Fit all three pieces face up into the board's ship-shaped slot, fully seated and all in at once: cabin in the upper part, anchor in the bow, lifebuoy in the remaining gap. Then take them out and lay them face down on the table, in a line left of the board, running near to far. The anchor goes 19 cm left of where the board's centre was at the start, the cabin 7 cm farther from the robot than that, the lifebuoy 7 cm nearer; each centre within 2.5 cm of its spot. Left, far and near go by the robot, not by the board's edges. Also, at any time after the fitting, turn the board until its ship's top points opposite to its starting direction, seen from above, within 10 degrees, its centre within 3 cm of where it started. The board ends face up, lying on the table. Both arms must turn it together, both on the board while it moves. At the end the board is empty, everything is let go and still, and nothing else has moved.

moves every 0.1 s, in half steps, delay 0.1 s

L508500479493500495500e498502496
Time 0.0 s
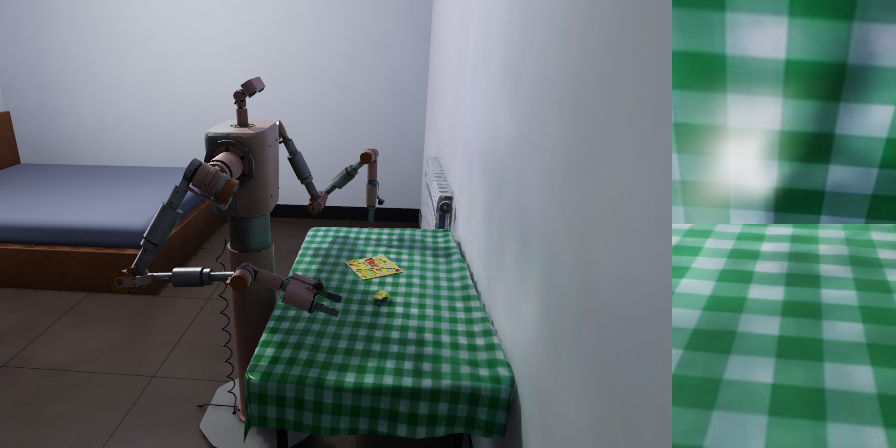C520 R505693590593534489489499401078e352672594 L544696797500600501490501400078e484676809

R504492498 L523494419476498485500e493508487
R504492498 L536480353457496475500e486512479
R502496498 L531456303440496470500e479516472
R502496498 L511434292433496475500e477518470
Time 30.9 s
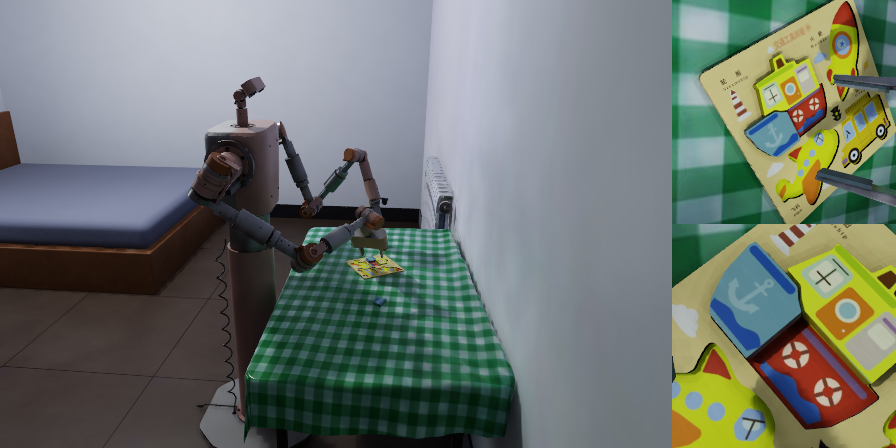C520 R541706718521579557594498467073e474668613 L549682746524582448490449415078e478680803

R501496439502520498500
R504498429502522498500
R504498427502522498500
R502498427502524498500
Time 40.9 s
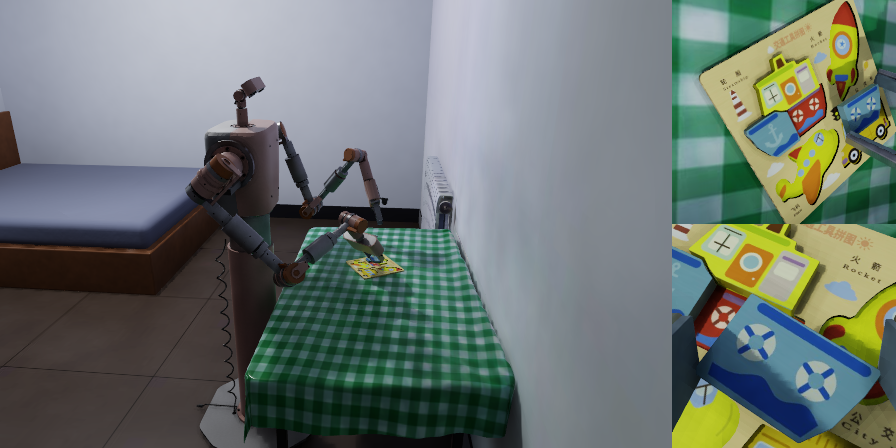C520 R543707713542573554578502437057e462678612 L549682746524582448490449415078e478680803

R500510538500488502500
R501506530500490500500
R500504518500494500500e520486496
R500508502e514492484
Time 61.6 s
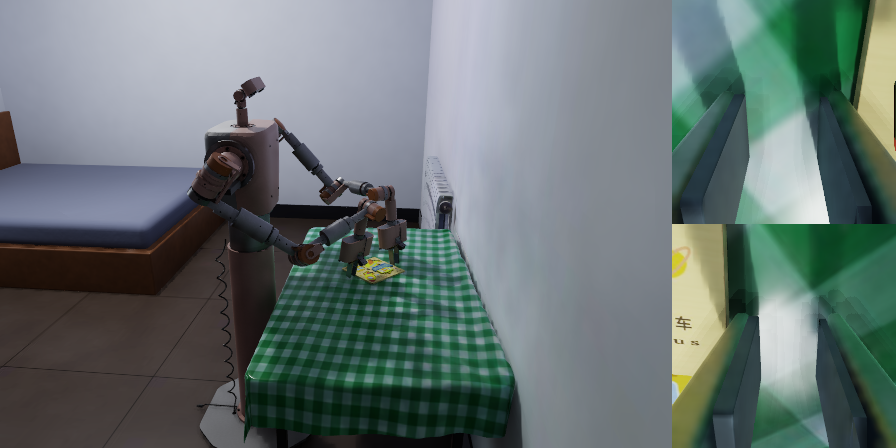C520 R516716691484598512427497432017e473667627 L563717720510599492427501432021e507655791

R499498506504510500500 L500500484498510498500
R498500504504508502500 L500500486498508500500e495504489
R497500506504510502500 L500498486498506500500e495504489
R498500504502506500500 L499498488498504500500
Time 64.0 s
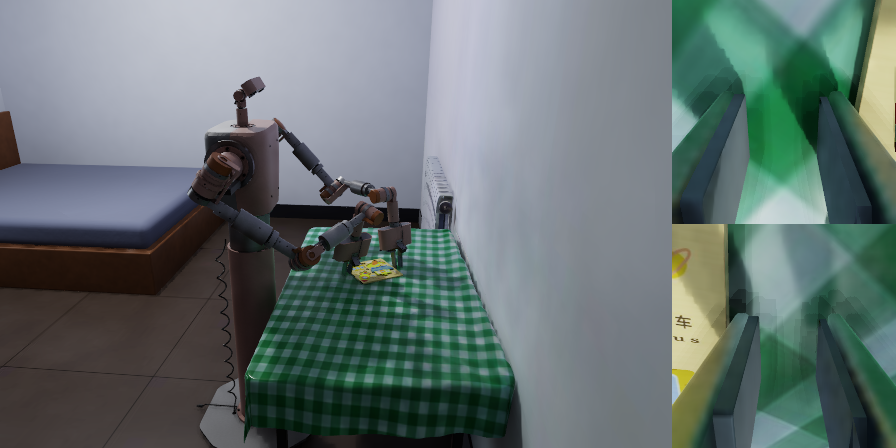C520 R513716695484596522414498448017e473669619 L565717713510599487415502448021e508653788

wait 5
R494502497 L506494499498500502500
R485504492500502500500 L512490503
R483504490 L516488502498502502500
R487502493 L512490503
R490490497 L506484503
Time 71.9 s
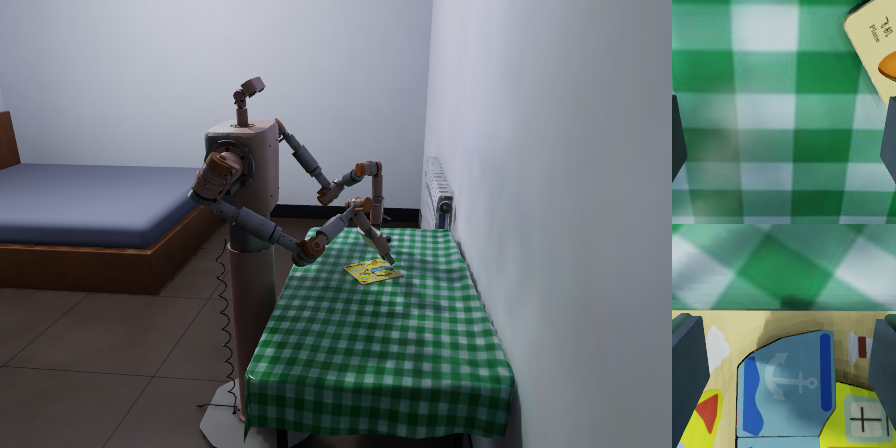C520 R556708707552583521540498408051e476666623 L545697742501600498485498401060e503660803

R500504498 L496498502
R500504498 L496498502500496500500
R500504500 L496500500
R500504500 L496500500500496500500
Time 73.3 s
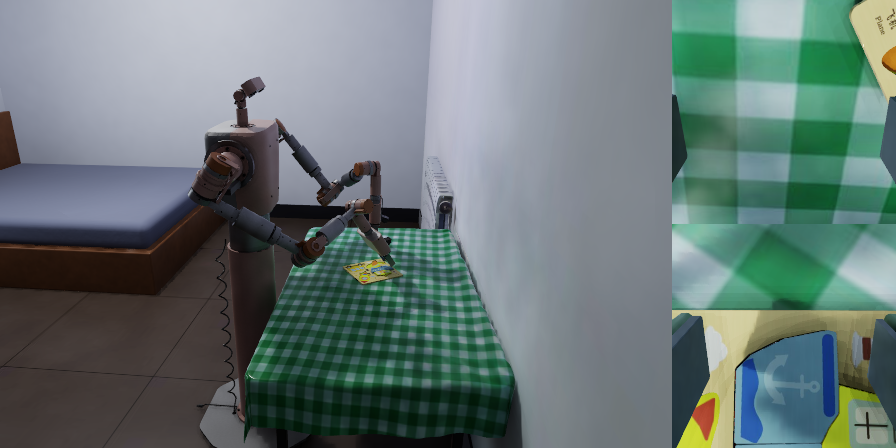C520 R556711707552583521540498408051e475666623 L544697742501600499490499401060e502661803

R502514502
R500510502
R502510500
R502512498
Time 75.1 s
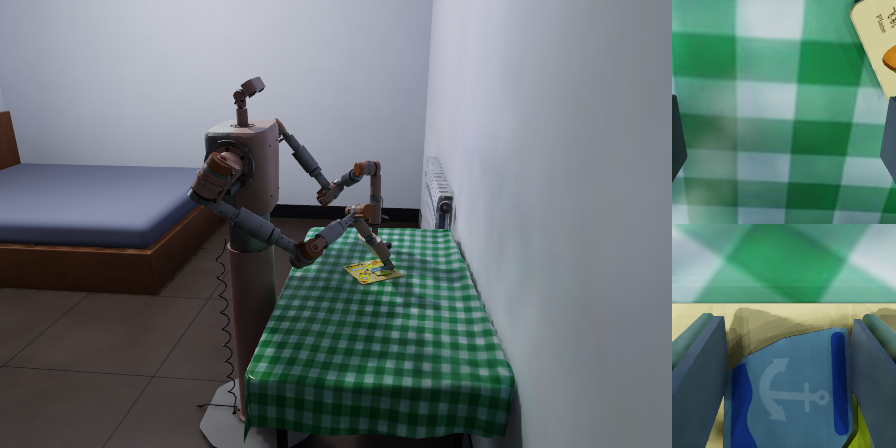C520 R557714708553582521540498408038e474667623 L544697742501600499490499401060e502661804

R500500500500500500506
R500492502 L497492494482500502500
R500486504 L495484489466500504500
R500478502 L497484492466500504500
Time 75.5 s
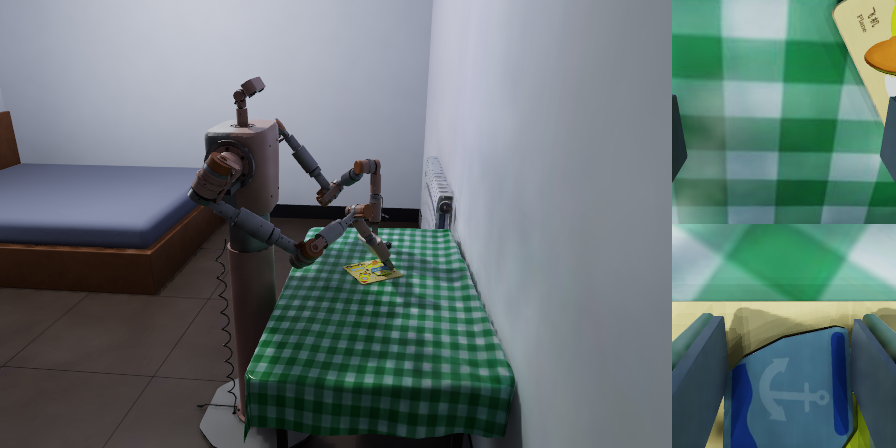C520 R556714707553583520539498408038e474667623 L543695741500599487490487401060e501662806

R498474500 L497486492470500503500
R500470502 L495488494474498503500
R500480502 L498494498486498502500
R496480504508492495500 L498492496484500502500
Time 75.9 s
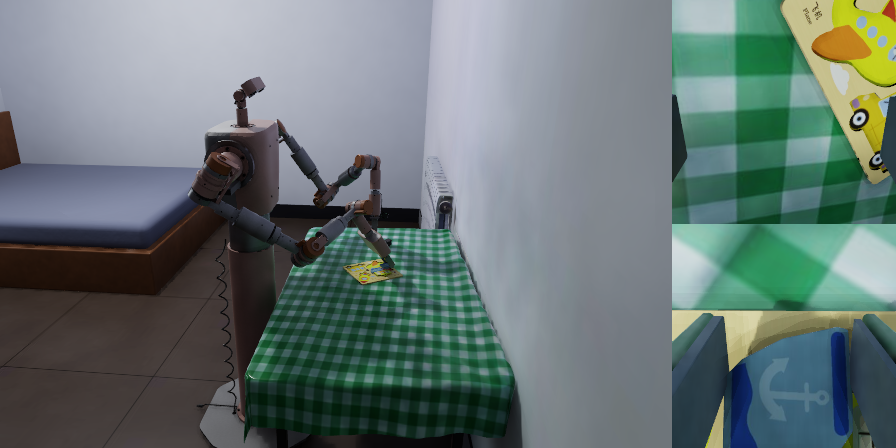C520 R556710707553583520539497408038e475667622 L543693740498595470490470405060e496667811

R491476507515486488500 L497488492474500503500
R490478503517486488500 L497488494474498503500
R489478505517486490500 L495488494476500503500
R489474505519486488500 L495486492474500503500
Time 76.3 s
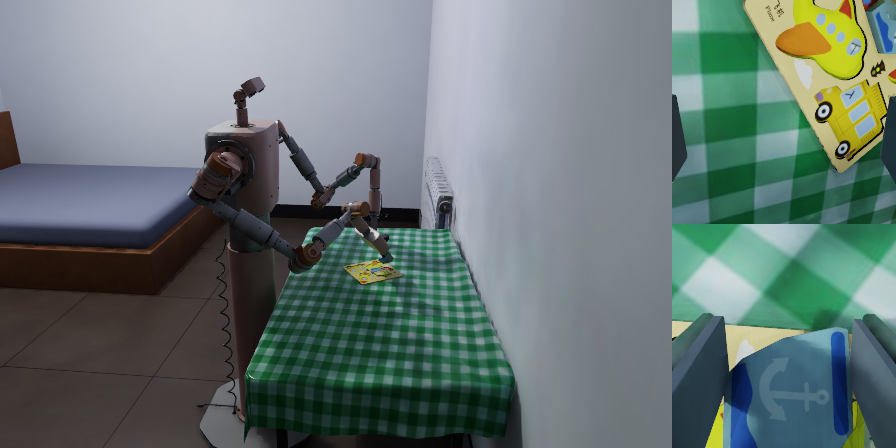C520 R555704710556575535549504413038e472670615 L542690737496588454490453412060e491670814

R489474505517486488500 L497488494474498505500
R489476505517486488500 L497488494472500505500
R489474507519486488500 L497486492472500503500
R489476505519486488500 L497488492474498503500
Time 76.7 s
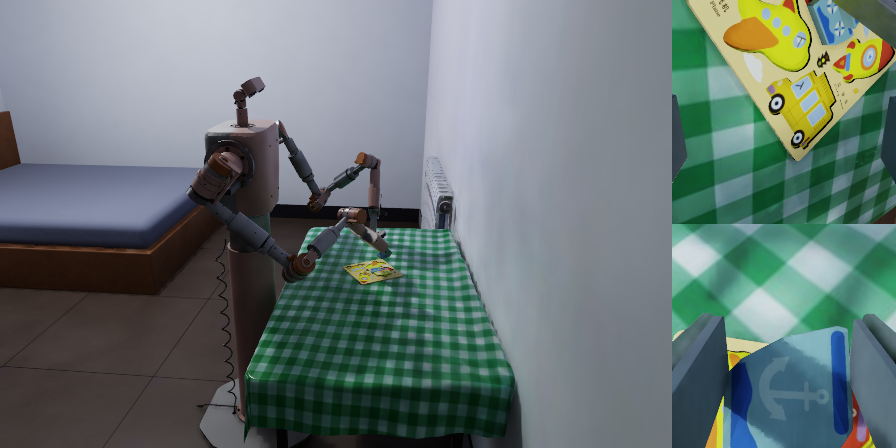C520 R552699711558564550559510420038e468673606 L541687736494577437491437423060e486674817

R489474505517484488500 L497488494474498505500
R487474506517484488500 L497486494474500505500
R487476507517486490500 L497488494474500503500
R487478506517486490500 L495488492472498505500
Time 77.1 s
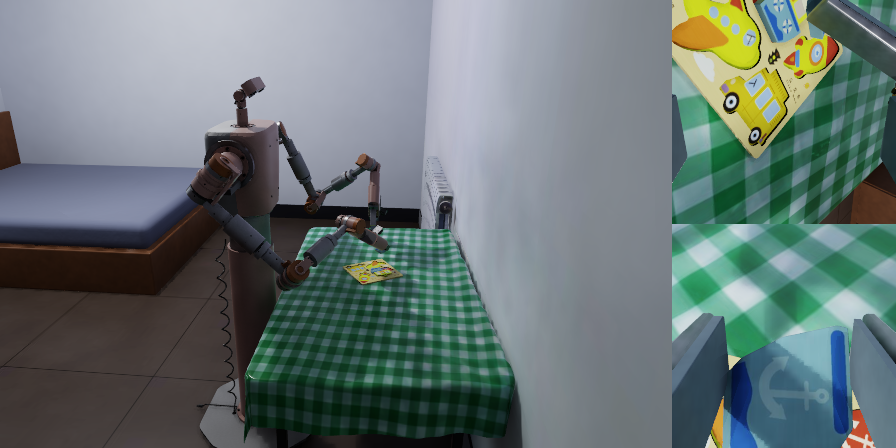C520 R550693713556552564569514429038e465675598 L541684735493564424492423436060e480677817

R489476505519486488500 L495488492474498505500
R489476505519486488500 L497488494474500505500
R489476505517486490500 L497486494474500505500
R490474505517486490500e489502477 L497486494472498505500
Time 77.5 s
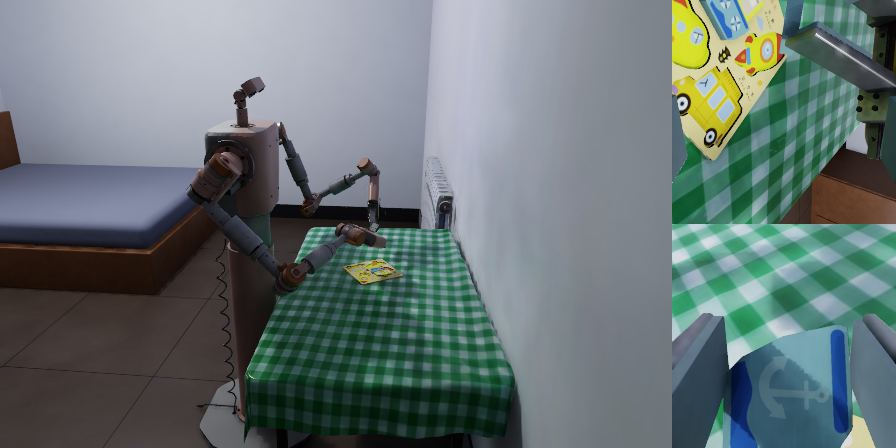C520 R546687716552537577578516439038e463675591 L540681733491548413494413452060e475681816

R492474505517486488500e488504481 L497488492472498503500
R489478505519486492500 L497488492474500505500
R489478505519486492500 L495486494474500505500
R490476505517486490500e484512502 L497486494472500505500
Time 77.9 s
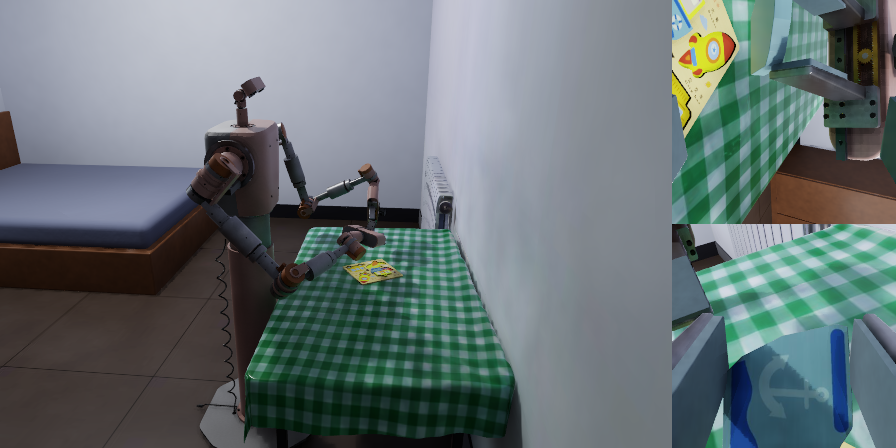C520 R544681717546522586586514451038e461676588 L539678731490530405496405470060e470683813

R489478505517486492500e459536531 L497488492472500505500
R490474505522488496500 L497488494474498505500
R489472507521486494500 L497486494474498505500
R489474507519486494500 L497488494476500503500
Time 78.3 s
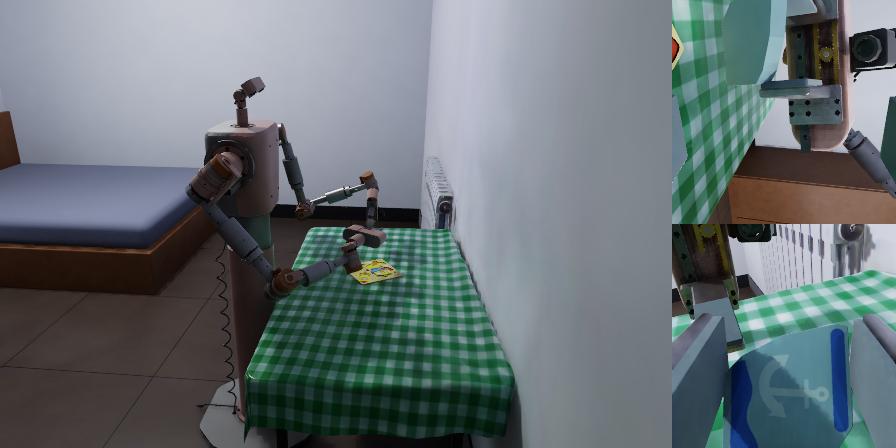C520 R542677718537508593592510462038e456680591 L538675730490511401499401489060e467685809

R491476507518488496500 L497490494478500502500
R491480507514490496500 L498490496480500504500
R493480507511492495500 L498492496482500504500
R494486505510494495500 L500494496488500503500
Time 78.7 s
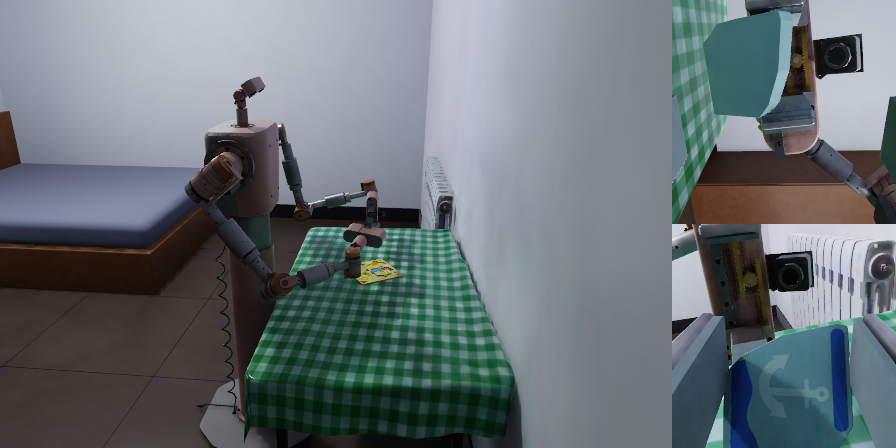C520 R539672720529498596595509471038e453683598 L538673729490497401500400503060e465687806

R496486504510494497500 L500494496488500501500e497500506
R494486505510492495500 L498494498486500502500e497502508
R494486505510492495500 L496496498488500503500
R496486502508494497500 L498494498490500501500
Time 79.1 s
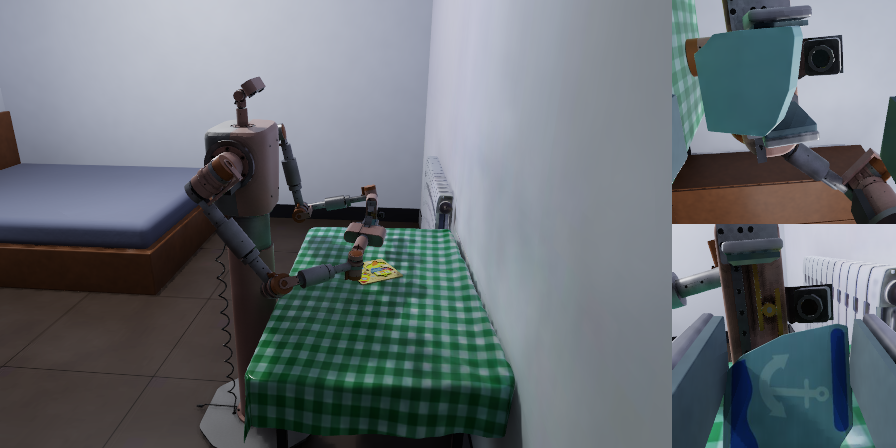C520 R538670721524490597597507477038e453683602 L537672728490488401501401512060e464687805

R498488502508494497500 L500494496488500501500
R496488502508494495500 L500496496490500503500
R496490502506496495500 L498496498492500503500e499500510
R498492502 Le502500518
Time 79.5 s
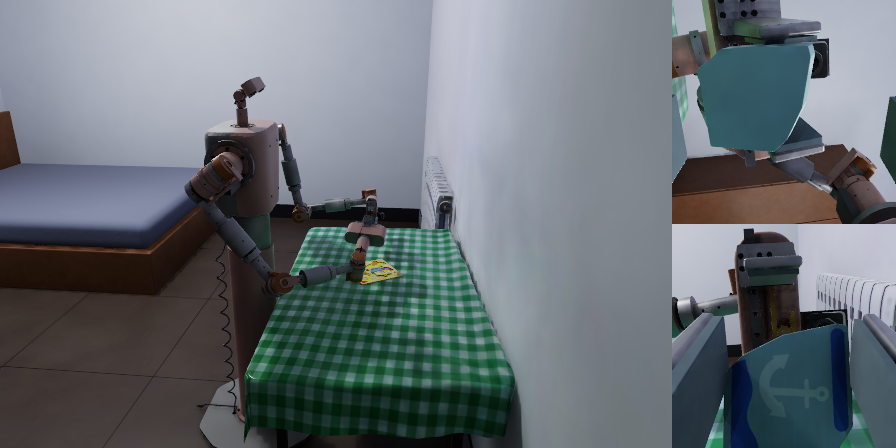C520 R537668721520485597598505481038e453683605 L537670727490480402502402520060e463687804

R498494502504496500500 L498500500496502500500
R498492500504496498500 L500498498494502501500
R498494502504496498500 L500498498492500501500
R498492502504496498500 L500496498494500501500
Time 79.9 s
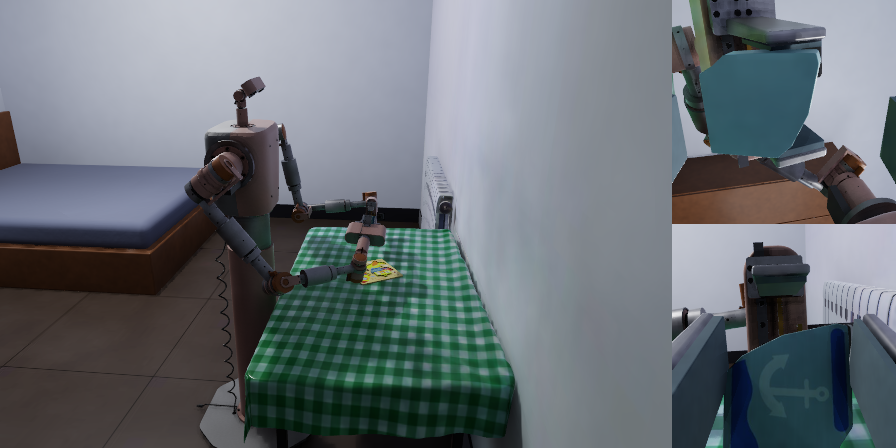C520 R536667722517483597599504483038e453683607 L537670727490477403503403523060e463687806

R498494502504498498500 L500496498496500500500e499500510
R498494500504498498500 L498498500496500500500e500500514
R498494500 L498500500496500500500
R500494500504498500500 L500500500494500501500
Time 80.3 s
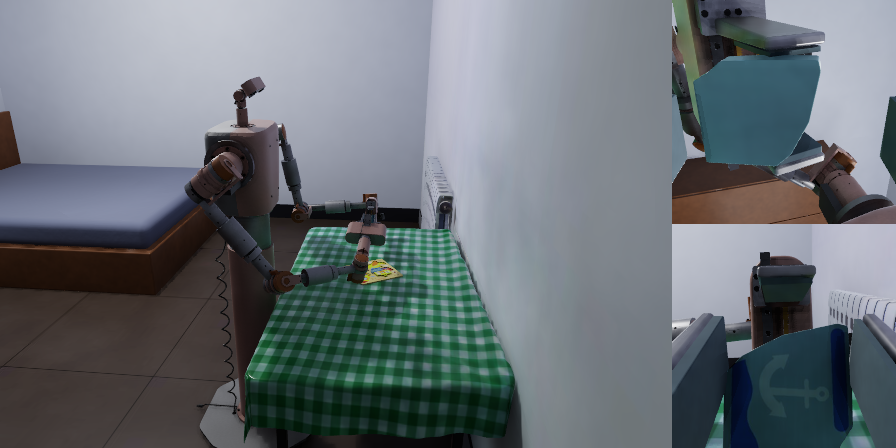C520 R536666722515481597599503485038e454683608 L537669727490473404503404526060e463687806

R498494500504496498500 L500498498
R498494502 L500498498496500502500
R500494502504498498500 L498498498496500500500
R498494502 L498498500494500501500e501500512
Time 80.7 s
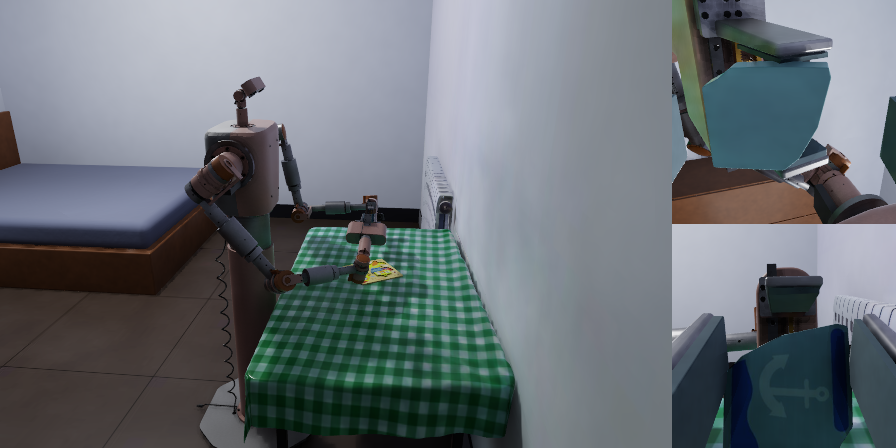C520 R536665722513478597599502487038e455682609 L537669727490471405503404529060e463687806

R498494500504498500500 Le502498516
R498494500504496498500 L500500498496500502500
R500494502e512494497 L500498500
R500496500e507496493
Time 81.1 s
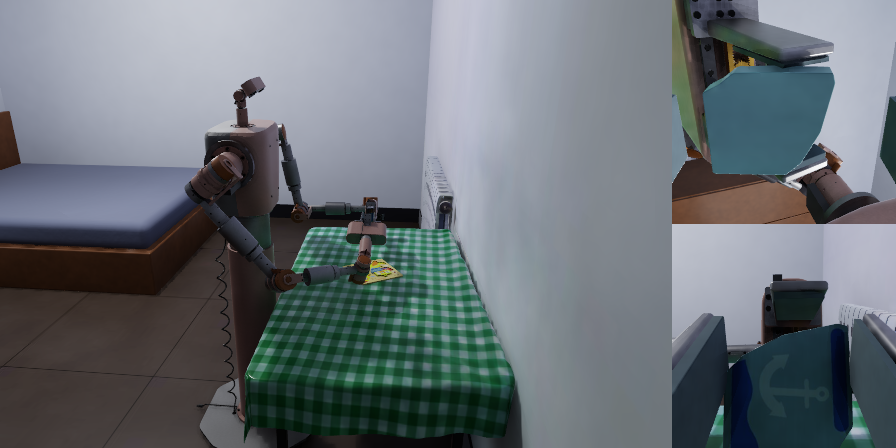C520 R536664722511475596599501489038e455682610 L537669727490468406504405532060e463687807

hold
hold
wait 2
R505500508
R510502515
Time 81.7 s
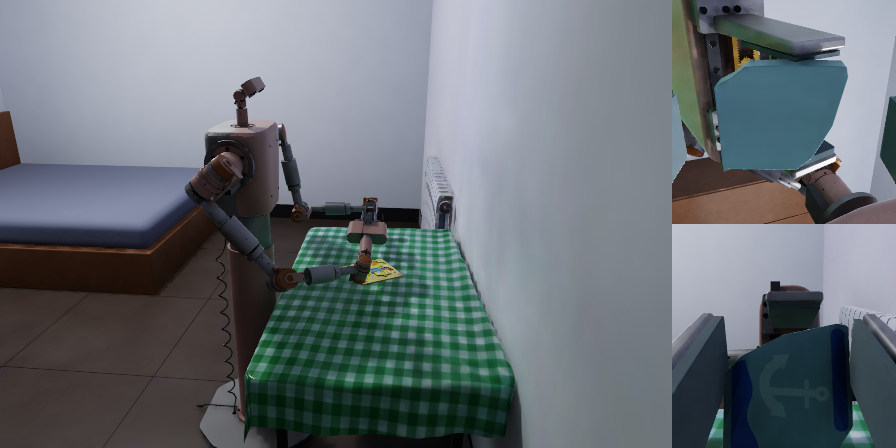C520 R536664723511476596599501489038e456681611 L537669727491468406504405532060e463687807

R508506519
R502506520
R499504512 L500500500500500500495
L500500500500500500495e505498510
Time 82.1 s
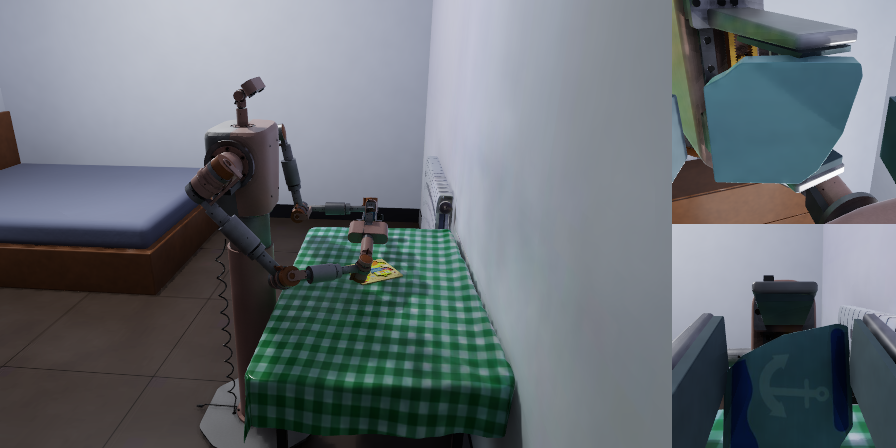C520 R537665726511476596599501489038e457681613 L537669727491468406504405532058e463687807

L500502500500500500492e505498510
L498502498500502500492
L500500500500500500492
L502500500500500500492
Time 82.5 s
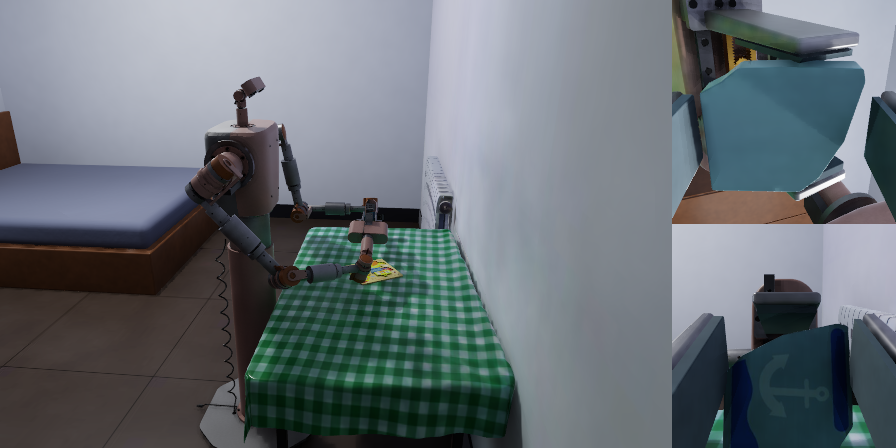C520 R537665726511476596599501489038e457681613 L537669726491467406504406533047e463687807

L500500500500500500492
L500500500500500500492
L500500500500500500492
L500500500500500500492
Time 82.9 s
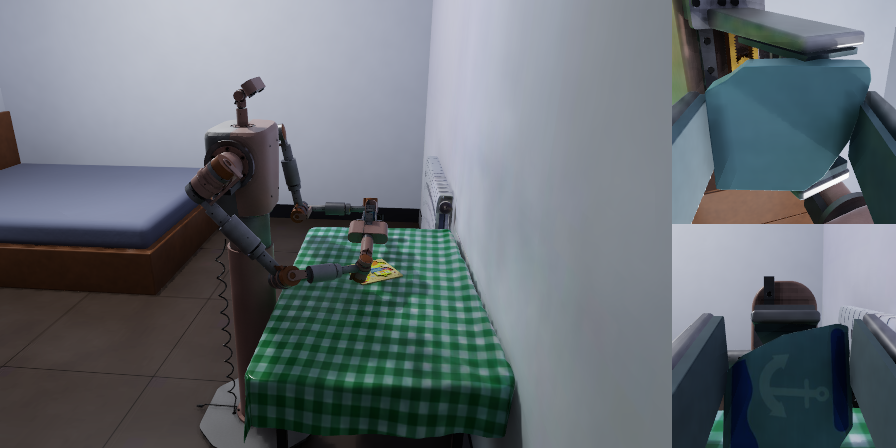C520 R537665726511475596599501489038e458681613 L537669726490467406504406533040e463687808

L500500500500500500495
L500500500500500500495
R500500500500500500514 L500500500500500500506
R500500500500500500513
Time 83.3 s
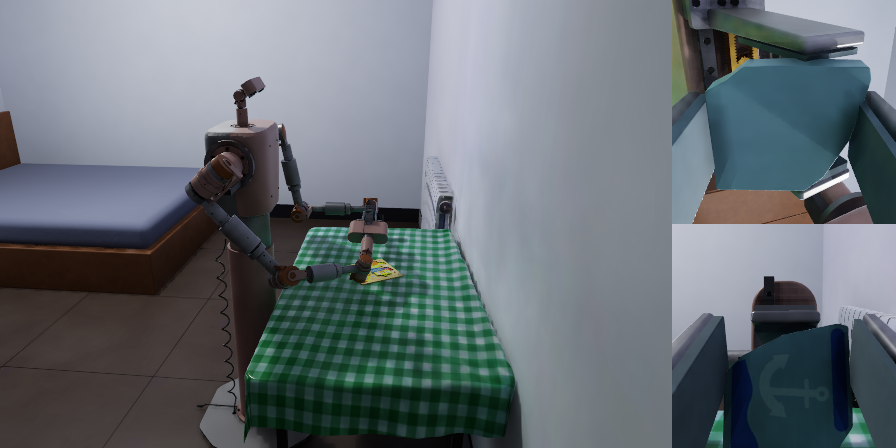C520 R537665726511475596599501489047e458681613 L537669726490467406504406533040e463687808

hold
hold
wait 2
R499498488 L500506504508500499500
R499494476 L503512508516500498500
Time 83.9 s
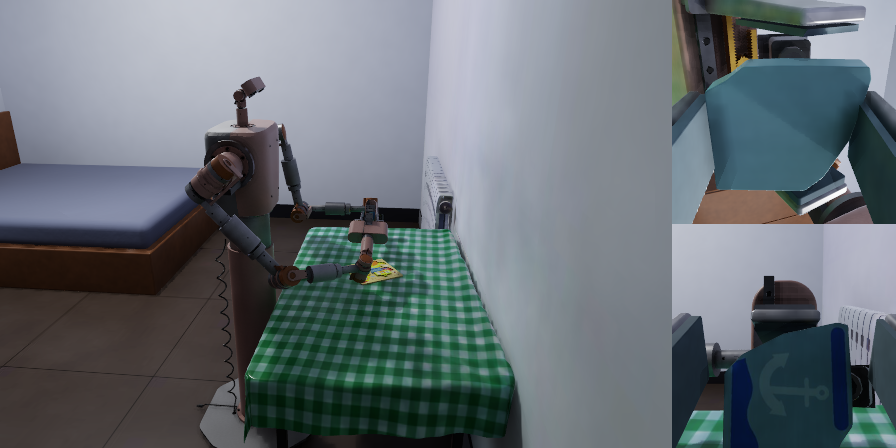C520 R537665726511476596599501489051e457681612 L537669727491469405504405531040e463687809

R500496484 L503508506510500497500
R504504485494506503495 L503512508514500496500
R508512479489510507495 L503518512520500498500
R507516473487512507494 L504518514524500495500
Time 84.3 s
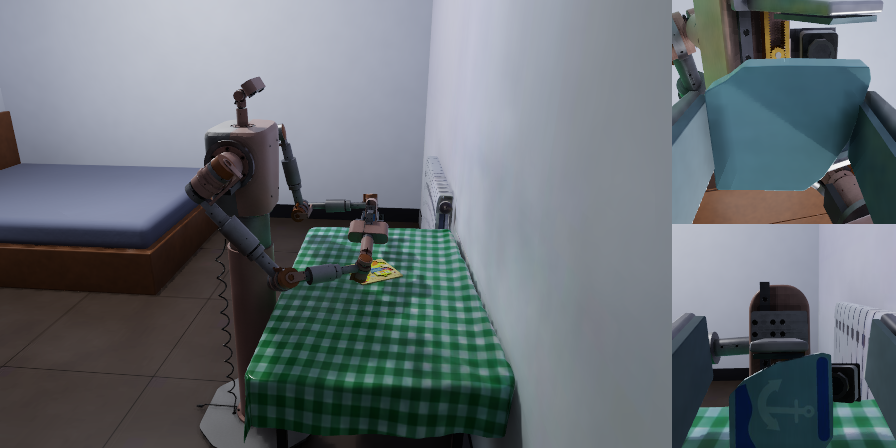C520 R538664722515479597599504485048e456681608 L537672729490480402503402520040e464686813

R504512483490508505495 L501512510516500496500
R505516489489510507500 L501514512518500498500
R509522489485514510500 L504522514526500497500
R505518491487512507500 L504520514524500495500
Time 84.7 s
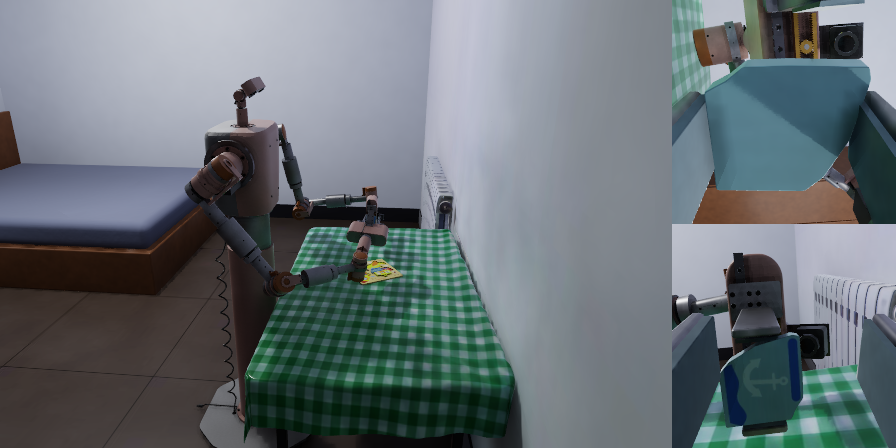C520 R540668719524489596597508477044e454682601 L538676731490496401501400504040e465685819

R509520489487512507500 L504520516524500495500
R511522489483512510500 L504524516528500497500
R507520491485512508500e514486460 L504518514524500495500
R509518491485512506500 L504518516526500495500
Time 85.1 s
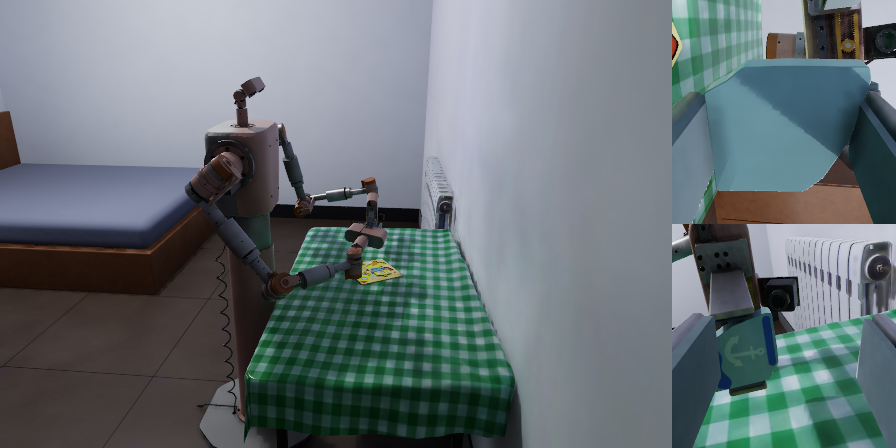C520 R542673716533501594593513467044e455680593 L539680734490513401499401487040e467682825

R509522491483512510500 L506522517528500497500
R509518491485512506500 L504518514524502495500
R509518489484512504500e513484476 L504520514524502495500
R509522489483512508500e510488485 L504522516528500495500
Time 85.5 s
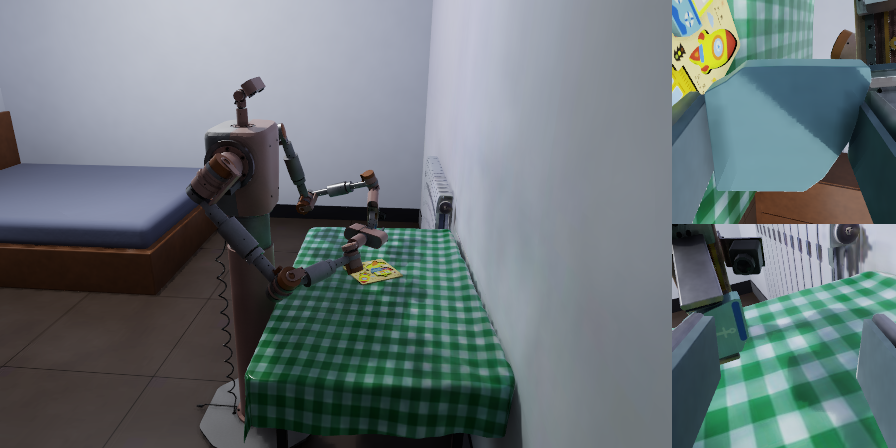C520 R543678715541515590589517457044e460676585 L540685737490531406497405469040e470679830

R509518491485510506500 L504518514524500495500
R511516489484512504500 L504518516524500495500
R511522489483514508500e490512519 L504524518528500497500
R509518491484510504500e483520528 L504520516524500497500
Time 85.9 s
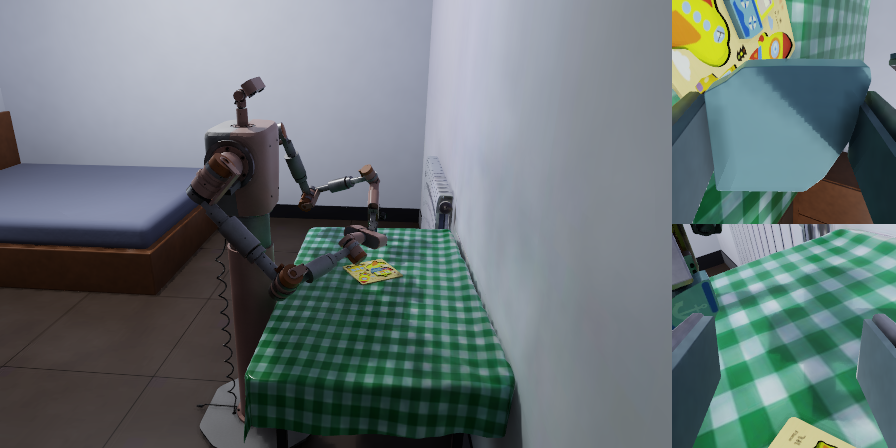C520 R546683711548528583583516446044e461675585 L541689741492549413495413451040e474676834

R513512489487512507500 L504518514524502495500
R509518491485514512500 L504522518528502495500e522486502
R509514493487512506500 L504518514524500497500e520490498
R509514493487512507500 L504518514526500497500
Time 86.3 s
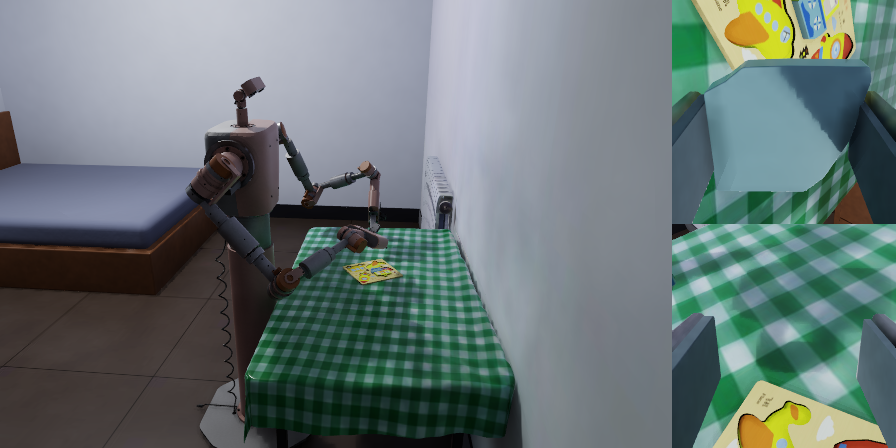C520 R548687709553539575577516438044e460677590 L542693744493564423494423436040e478673836

R511520491483514510500 L506522517528502495500
R511514493485512508500 L504518516524502495500
R509514493487512507500 L504518516524500497500
R511520489485514510500 L504522518528500497500
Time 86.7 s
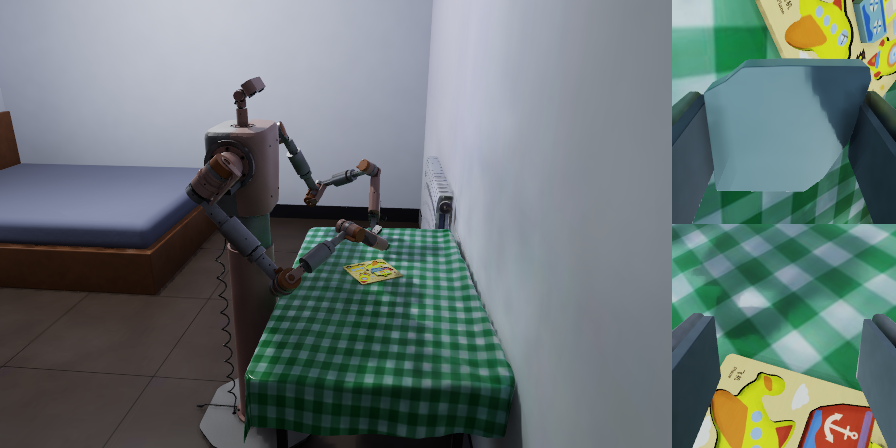C520 R550691707556551565569514429044e461678596 L542698747494577436492436423040e482670836

R509516491487510509500 L504518514524502495500
R509514493487510509500 L504518514524502495500
R513518491485514510500 L506522517528500497500
R511514493485512508500 L504518514526500497500
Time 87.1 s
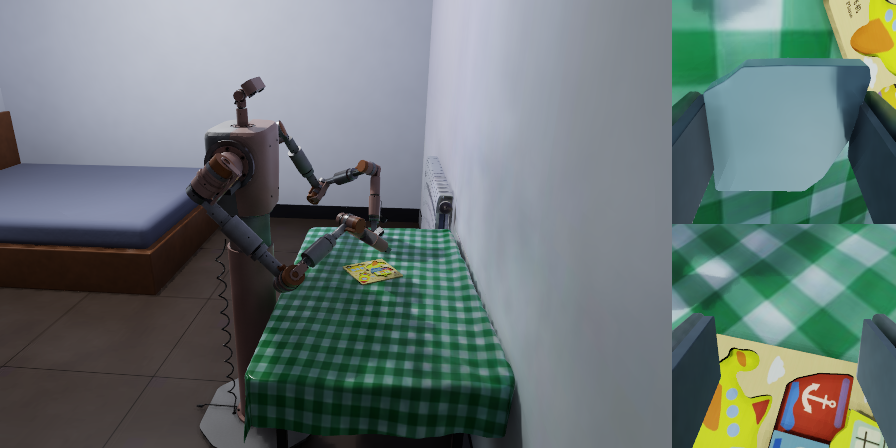C520 R551695705557562554561511422044e464677602 L543702751496588453491452413040e487667834

R509516491487512509500 L504516516524502497500
R511520489485512512500 L504520516526502497500
R509518491487510509500 L506518515524500497500
R509516493487512507500 L504518514524500495500
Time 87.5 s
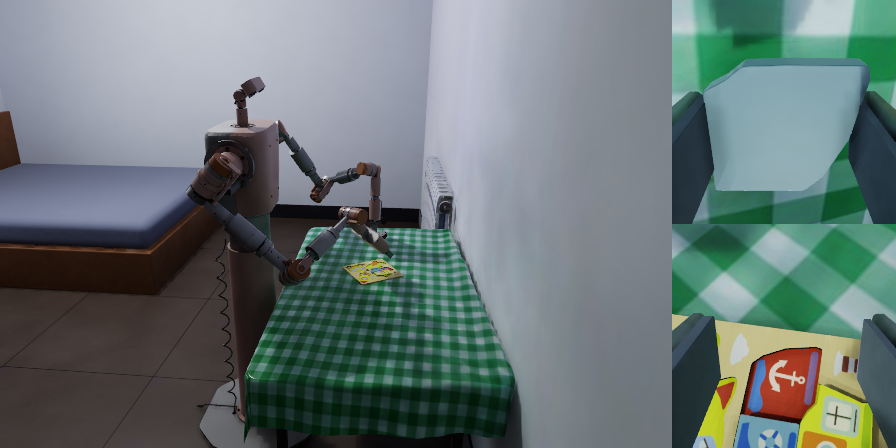C520 R554699703557571542553508416044e467674608 L544706754498595469489469406040e492664832

R509520493485512510500 L504518514524500495500
R508518495487510509500 L504518514524502497500
R506510497492506505500 L503510510514502498500
R504510496494506503500e519484504 L503510506510500499500
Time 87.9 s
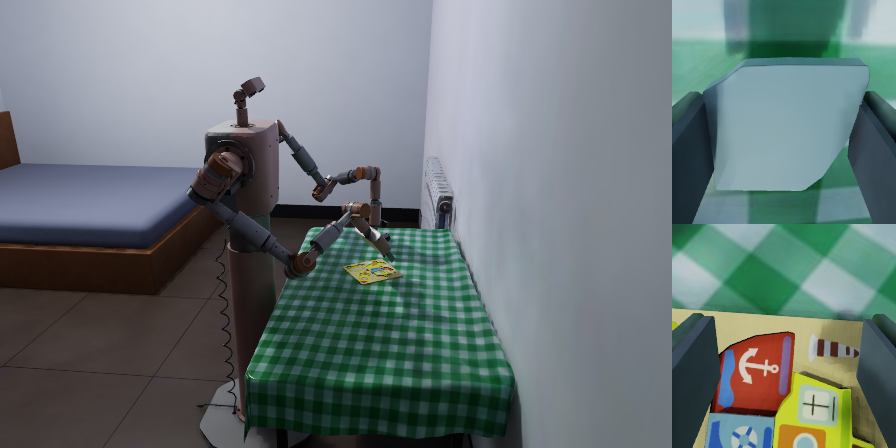C520 R555702701555577532547503412044e471671613 L545709757500599483488483402040e495662829

R503514494492506505500e518484502 L501514506512500499500
R503514494492504505500 L501514506512500499500
R504512496494504503500 L503512506510500499500
R504512498494504503500 L503512506508500499500
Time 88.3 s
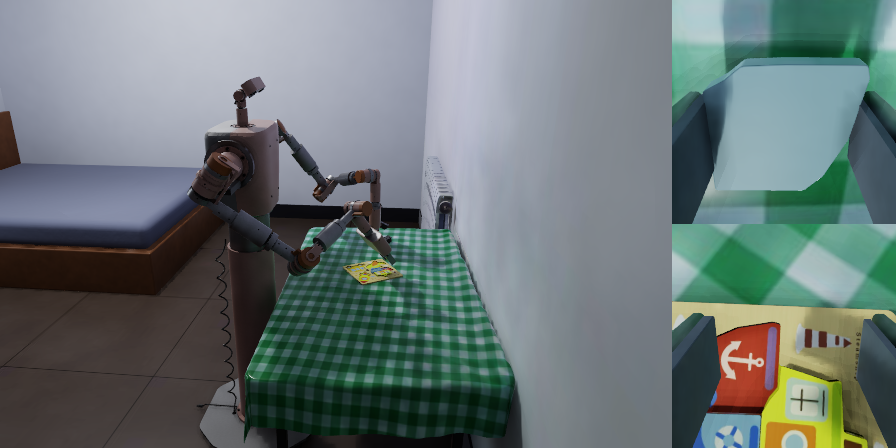C520 R556705700554580526543500410044e473669614 L545712758501600491489491401040e496662827

R504510498496504502500 L501510506508500499500
R504508498496504502500 L501510506508500499500
R502508498496504502500 L500510504506500499500
R502508498496502502500 L500508504506500499500
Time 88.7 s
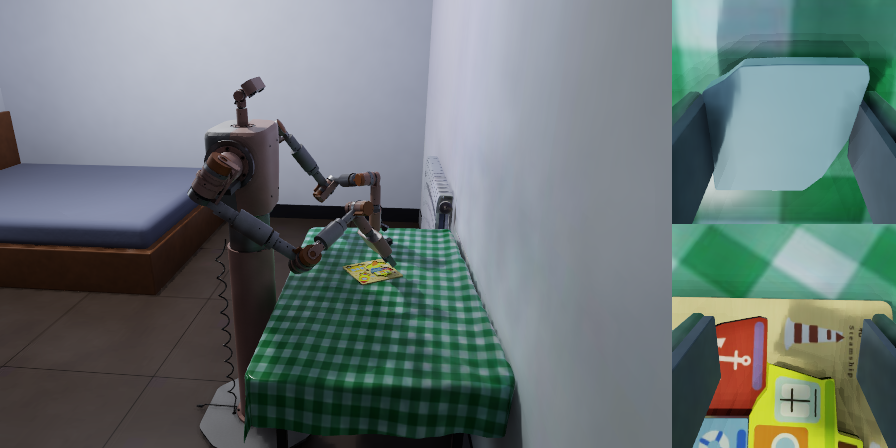C520 R557707699553582522540498408044e474668616 L545714759501600496489496401040e497662825

R500504498e510492497 L500504502
R500504498e507494493 L500504500
R502506498 L500504500
R500506500 L500504500
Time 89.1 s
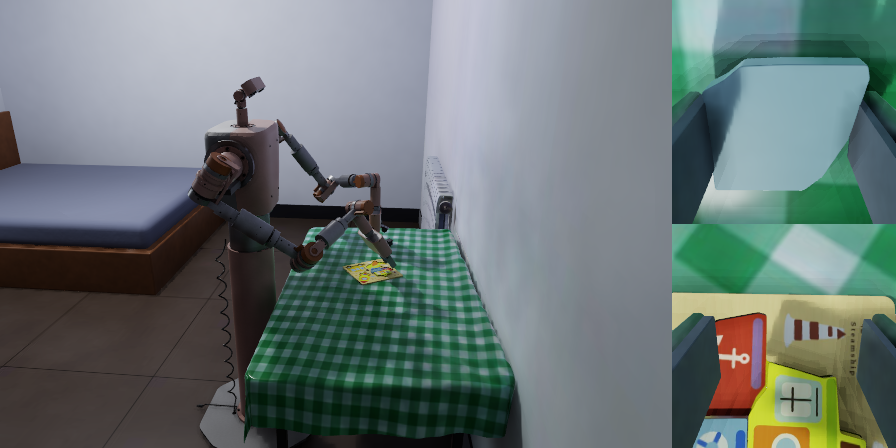C520 R557708699553582521540497408044e475667616 L545714760501600498489498401040e497662825

R500504500 L500506500
R500504498 L500506500
R500506498 L500504500
R500506500 L500504500
